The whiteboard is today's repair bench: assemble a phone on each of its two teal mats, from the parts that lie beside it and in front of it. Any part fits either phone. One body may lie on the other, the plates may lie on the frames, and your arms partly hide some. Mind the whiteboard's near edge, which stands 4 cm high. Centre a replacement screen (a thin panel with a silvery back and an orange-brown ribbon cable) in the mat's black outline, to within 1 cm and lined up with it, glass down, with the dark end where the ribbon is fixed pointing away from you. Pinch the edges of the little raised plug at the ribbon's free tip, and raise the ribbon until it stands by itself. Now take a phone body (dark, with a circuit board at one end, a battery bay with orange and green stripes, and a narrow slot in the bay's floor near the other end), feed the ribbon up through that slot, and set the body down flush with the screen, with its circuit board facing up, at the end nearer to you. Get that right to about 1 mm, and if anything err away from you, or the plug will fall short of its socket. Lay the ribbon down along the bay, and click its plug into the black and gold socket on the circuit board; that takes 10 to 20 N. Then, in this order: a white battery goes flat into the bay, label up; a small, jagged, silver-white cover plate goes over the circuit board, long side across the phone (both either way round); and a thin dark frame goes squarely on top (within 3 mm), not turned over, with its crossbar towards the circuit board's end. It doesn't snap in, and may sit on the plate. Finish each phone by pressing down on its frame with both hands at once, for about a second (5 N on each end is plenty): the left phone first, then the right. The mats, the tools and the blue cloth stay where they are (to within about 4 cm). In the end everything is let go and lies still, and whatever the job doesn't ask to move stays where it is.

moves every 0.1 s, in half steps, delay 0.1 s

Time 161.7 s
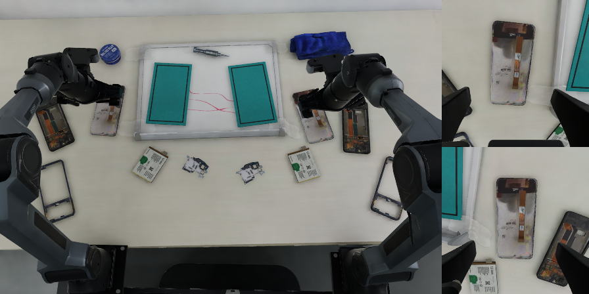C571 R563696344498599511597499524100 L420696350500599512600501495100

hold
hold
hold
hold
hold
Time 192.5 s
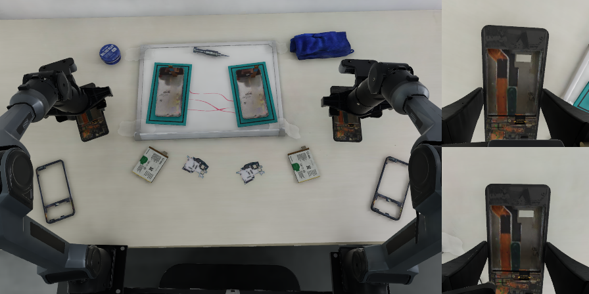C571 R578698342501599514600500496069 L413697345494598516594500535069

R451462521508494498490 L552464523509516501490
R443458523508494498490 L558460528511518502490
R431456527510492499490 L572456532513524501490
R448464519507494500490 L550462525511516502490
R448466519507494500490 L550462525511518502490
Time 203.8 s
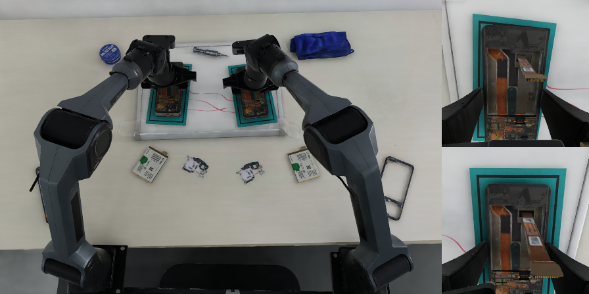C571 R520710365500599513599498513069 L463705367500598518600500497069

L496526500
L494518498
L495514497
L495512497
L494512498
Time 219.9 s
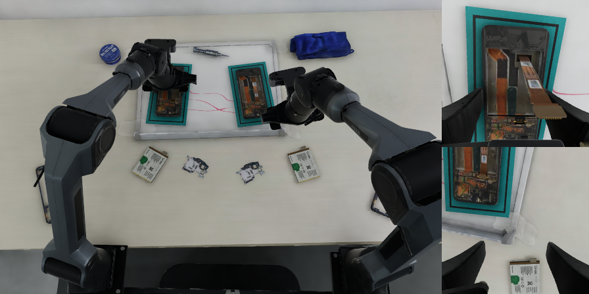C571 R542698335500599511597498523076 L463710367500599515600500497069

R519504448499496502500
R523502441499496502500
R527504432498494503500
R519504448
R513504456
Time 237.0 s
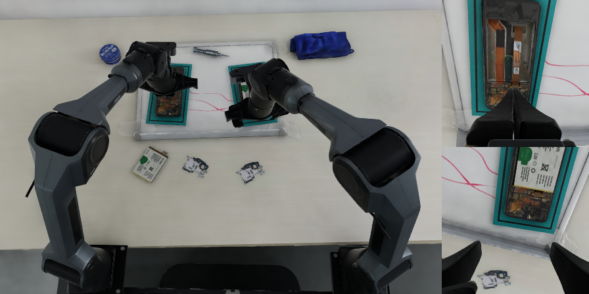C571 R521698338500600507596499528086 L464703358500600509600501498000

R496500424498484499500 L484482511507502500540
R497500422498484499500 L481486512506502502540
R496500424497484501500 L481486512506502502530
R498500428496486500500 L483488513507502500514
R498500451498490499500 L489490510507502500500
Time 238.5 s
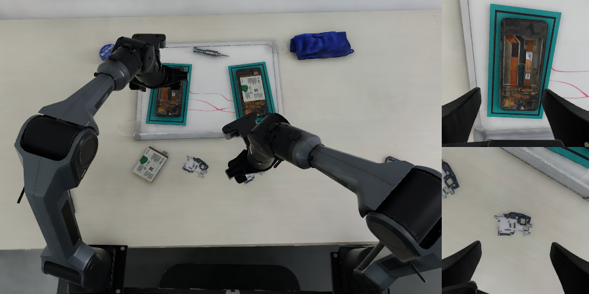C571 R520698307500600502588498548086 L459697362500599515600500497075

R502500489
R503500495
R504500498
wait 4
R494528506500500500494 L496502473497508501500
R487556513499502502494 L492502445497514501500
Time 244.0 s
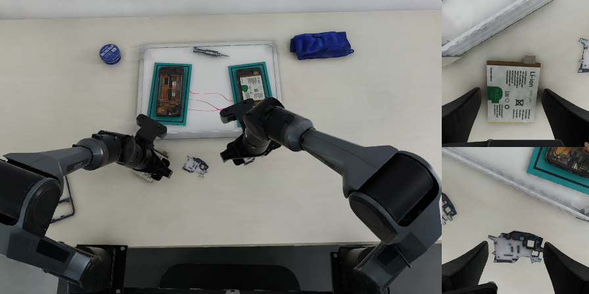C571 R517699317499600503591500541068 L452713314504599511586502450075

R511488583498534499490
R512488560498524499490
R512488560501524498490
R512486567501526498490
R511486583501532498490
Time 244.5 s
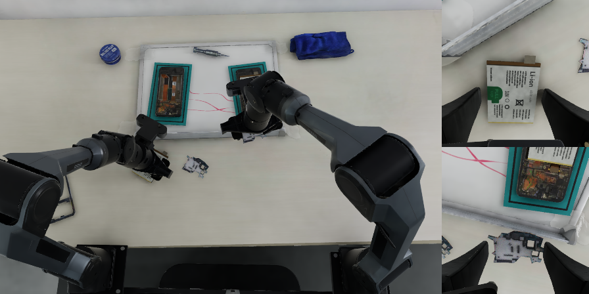C571 R518699331499600502597500524068 L452713314504599511586502450075

R513486561501524498490
R513494554499522497490
R513500551499520497490
R512502555499520497490
R513498544499516497490
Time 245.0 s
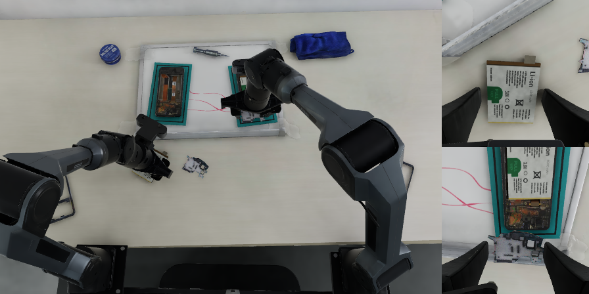C571 R519700343499600502600501509068 L452713314504599511586502450075

R512502529501510498490
R510506518
R508508514
R506508513
R504504517
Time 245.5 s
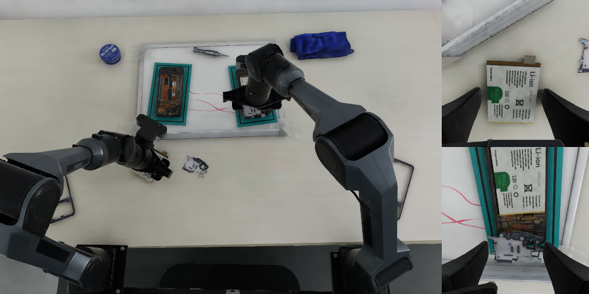C571 R520705348500600500600500503068 L452713314504599511586502450075

R503502518
R503502518
R503500518
R502496515
R503490514
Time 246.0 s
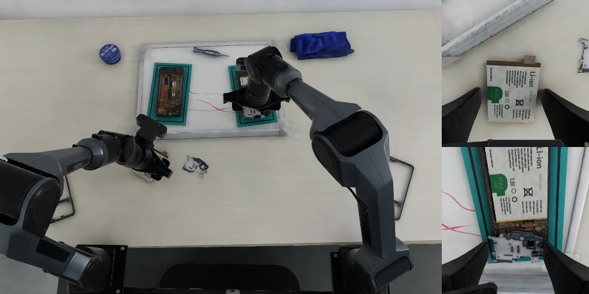C571 R520708349500600500600500503068 L452713314504599511586502450075

R501486513
R501484513
R502484511
R502486511
R504488509
R503490507
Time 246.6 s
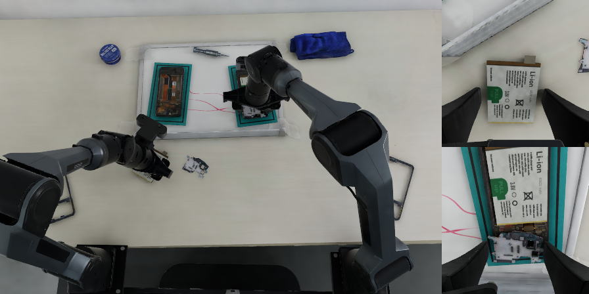C571 R520708350500600501600500502068 L452713314504599511586502450075

R503492502
R501494498
R501494498
R500496500
R500496500
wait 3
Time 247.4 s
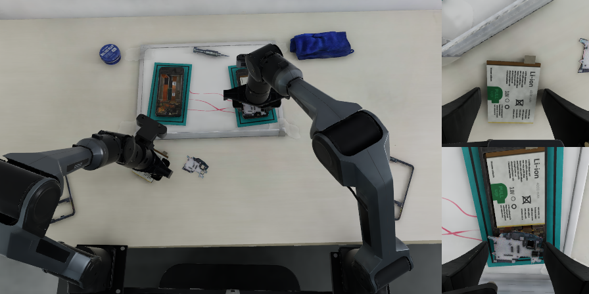C571 R520707351500600502600500502068 L452713314504599511586502450075

hold
hold
R503506499 L498502499498500499473
R504510500 L498502499498500499473
R504510500 L498502499500500500485
R504512498 L498500499500500500489
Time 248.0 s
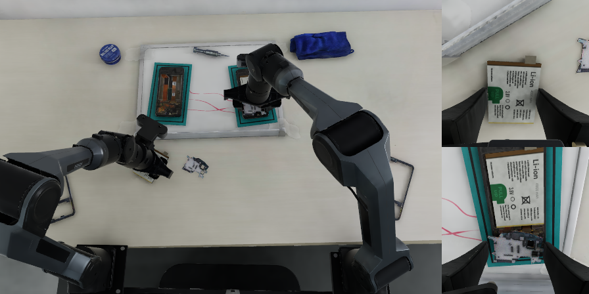C571 R521707351500600502600500502068 L453713314505599510586501449060

R504512498 L498492499500500500489
R502514497 L497482501500500500489
R501512498 L498452503
R500510500 L499424509
R500510500 L500406514
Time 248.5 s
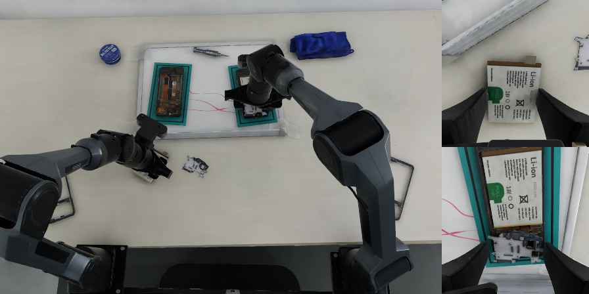C571 R521708351500600502600500502068 L453711314505599510586501449060

R500510500498500499517 L506420539503490499490
R501508498498500499517 L510438563503482499490
R501508498498500499512 L509454567503480499490
R509484494 L510472573501478498490
R516458486 L511482576500476500490
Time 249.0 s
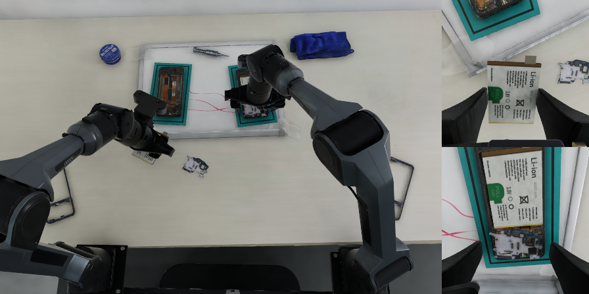C571 R521708351500600502600500502084 L455699323505599511589501455060

R523438482 L513486584500474500490
R519442486 L508486562502480501490
R532458475498502499500 L507484564503482499490
R547476463499504497500 L507484571502480501490
R560482455499508497500 L512482586503476499490
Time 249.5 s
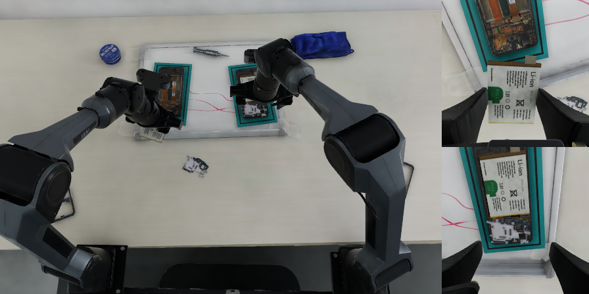C571 R526700348500600502600500500084 L458699338503599510595501468060

R544484469501506498500 L507482564503480499490
R543486473504508500500 L507482564503480499490
R551490468503508502500 L508482569500478500490
R562492459503510502500 L511480583502474501490
R547492471504508500500 L505480563503480499490
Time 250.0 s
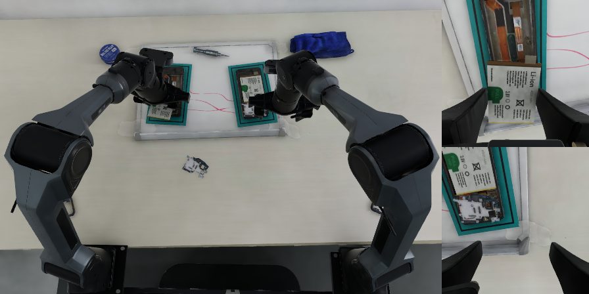C571 R537699339502600501600498495084 L461700353501599511598501482060

R547492471504506500500 L504486557503482499490
R553492465504508500500 L503492559503482499490
R565494458504510500500 L508494566503480499490
R569494454504510500500 L503508554502486501490
R569494454504508500500 L500520538502492501490
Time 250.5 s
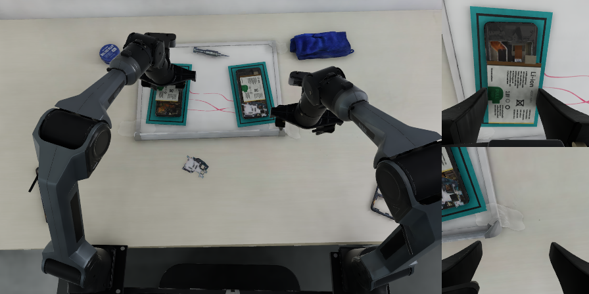C571 R548698332502600502599498488084 L463702364500599511600500493060

R568494456504508500500 L498528529
R569494454504508500500 L497512519
R569496454503508499500 L498492518506498499490
R569496454503508499500 L498476518508498498490
R569496454503508499500 L496476517508498498490
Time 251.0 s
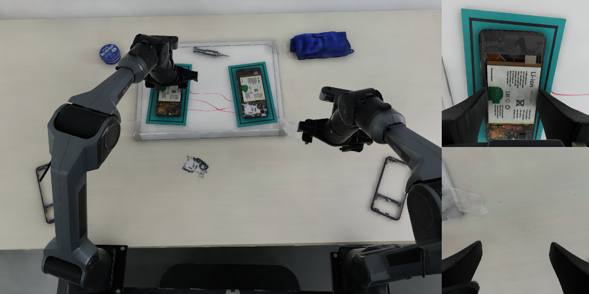C571 R564698320502600503598498479084 L463709368499600508600502496060

R569496454504508500500 L498476515508498498490
R569496454504508500500 L498476515508498498490
R569498454504508500500 L499476513506498499490
R568498453503508499500 L499480509
R565498454503508499500 L500484504
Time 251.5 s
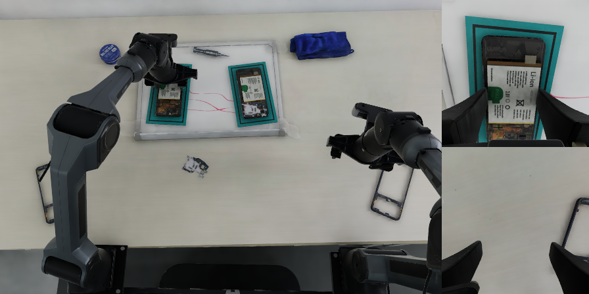C571 R580698310503600504596498472084 L463708370499599511600501496060

R565498454504510500500 L498492499
R565498454504510500500
R560498458504508500500
R540498471
R533498478503504502500
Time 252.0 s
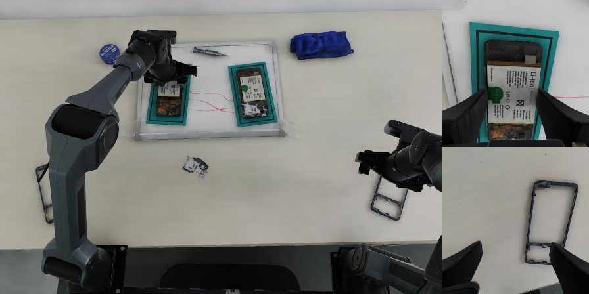C571 R593698300504600505594498465084 L463706370500599512600501497060

R529498481
R529498481504504500500
R524498485503504499500
R519498488
R515496491
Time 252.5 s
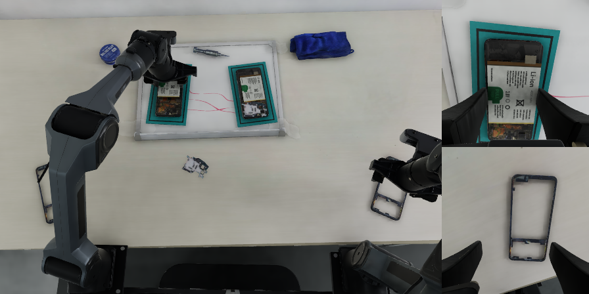C571 R600698295504600505592498462084 L463706370499599511600501497060

R513496491502502501500
R510498492
R510498492
R510498492503502502500
R505498496
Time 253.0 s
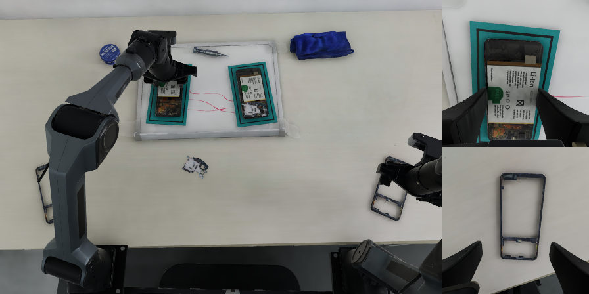C571 R604698293504600505592498460084 L463706370499599511600501497060

hold
R496496502
R496496502
R496498502
R496498502
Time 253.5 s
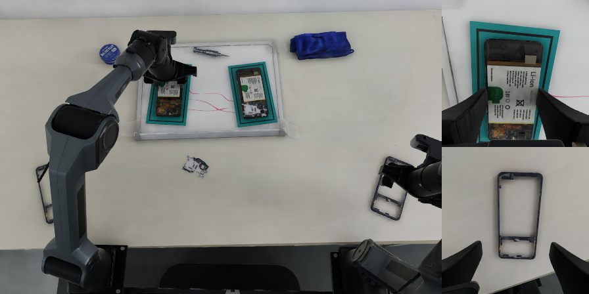C571 R605698292504600506592499460084 L463706370499599511600501497060

hold
hold
hold
hold
R505526508 L500506500
R509546513 L500508500
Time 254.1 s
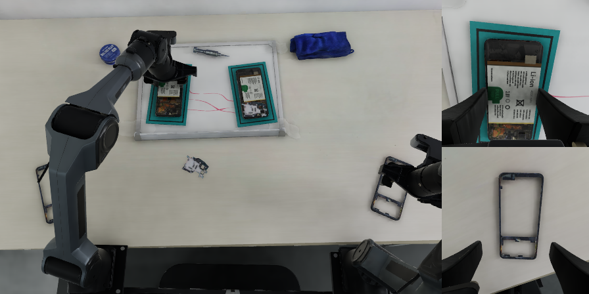C571 R605698293504600507592499460084 L463706370499599511600501497060

R511556516 L501510498
R510552514 L503512499
R507544512 L503514499
R505536508 L502516501
R501532503 L500516500
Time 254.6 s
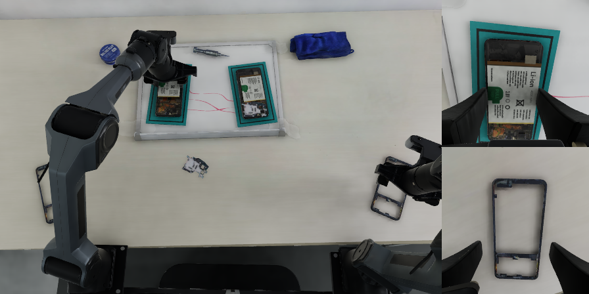C571 R607706295504600507592499460084 L463706370499599511600501497060

R500528500 L501516498
R498522499 L501516498
R498520499 L501516498
R497522498 L501516498
R498524496 L501516498
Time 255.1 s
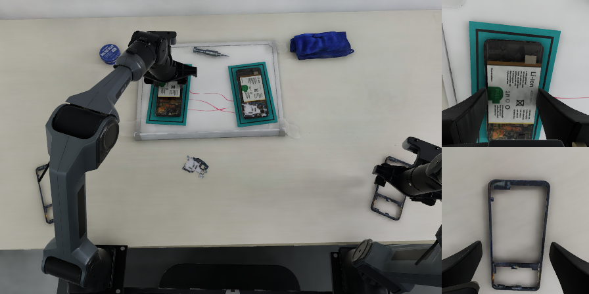C571 R607711296504600508591499460084 L463707370500599511600501497060

R498520496 L501516498
R497514498 L501516498
R497510498 L501516498
R498508496 L501512498
R496508495 L501508498
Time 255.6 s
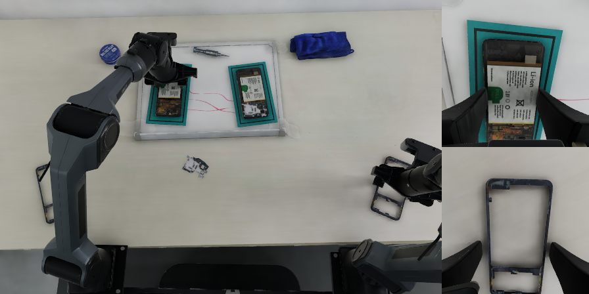C571 R607713296504600508592499460084 L463709370500599511600501497060

R496508495 L500502500503500499515
R497506498 L500500500503500499515
R498504499 L502498501501500498510
L502494501
L502494501
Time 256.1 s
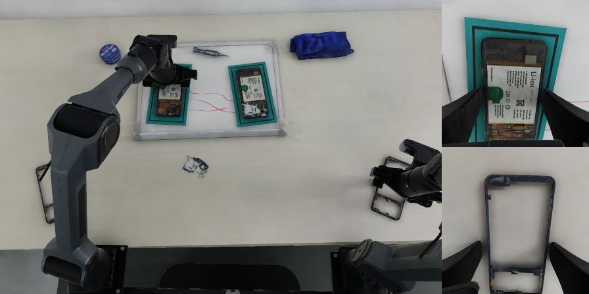C571 R607714296503600507592500460084 L463710370500599512600501497073

L500494500
L500494500
hold
hold
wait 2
R500500500500502500476 L502472489
